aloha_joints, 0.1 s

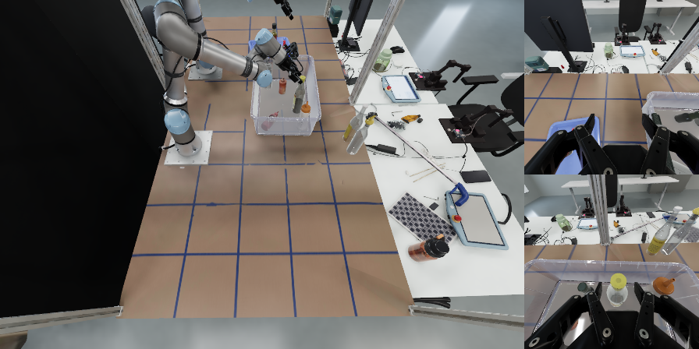R joints 109 -73 106 -166 -103 14, 640 -71 241, 70 1 -71, 1 -100 0, 67. L joints -67 -87 -111 -35 76 18, 617 422 334, 64 1 -76, 1 -100 0, 88. Camera 436 -1116 995, -1 49 -87, 100 0 -1
[-1.162, -1.512, -1.943, -0.612, 1.321, 0.311, 1.00, 1.908, -1.280, 1.855, -2.893, -1.797, 0.245, 0.76]

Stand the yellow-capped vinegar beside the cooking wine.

[-1.162, -1.512, -1.943, -0.612, 1.321, 0.311, 1.00, 1.895, -1.223, 1.828, -2.927, -1.787, 0.236, 0.77]
